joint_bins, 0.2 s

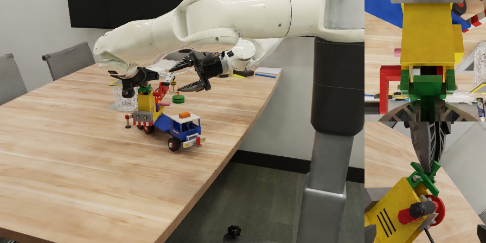R joints -28 -29 -6 -113 25 6 -19, 491 -61 192, 75 61 -26, 59 -43 68, 70. L joints 2 -61 23 -50 106 1 56, 570 32 200, 13 -81 -57, 99 15 1, 9. Camera 47 1043 529, 33 -86 -38, -93 -36 -1

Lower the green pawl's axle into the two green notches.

128 128 128 128 128 128 128 200 128 128 128 128 128 128 128 0
